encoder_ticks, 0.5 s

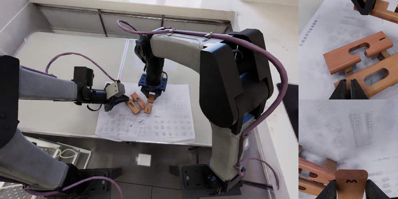R joints 29 124 95 -73 -9 45, 307 -32 65, -24 4 -97, -28 -96 3, 28. L joints -2 108 43 -5 56 66, 311 82 41, 16 -83 -53, -98 -20 1, 4. Camera 57 1 552, 44 -4 -90, -4 -100 3
2373,3457,3131,1222,1949,2554,28,2029,3279,2533,1991,2685,2798,4

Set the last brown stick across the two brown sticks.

2414,3426,3130,1274,1913,2900,16,2028,3280,2531,1985,2674,2796,3
